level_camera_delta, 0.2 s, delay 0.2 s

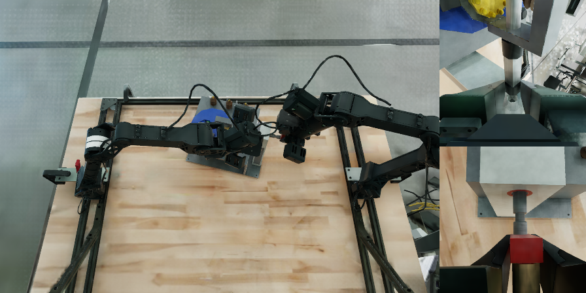R 192 824 423, -40 90 15, 24 -5 97, 17. L 89 824 446, 54 61 58, 16 -75 64, 17. Camera 1023, -1 90 43, 100 1 0

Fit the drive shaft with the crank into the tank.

R492500502500500500483 L500500500500500500483
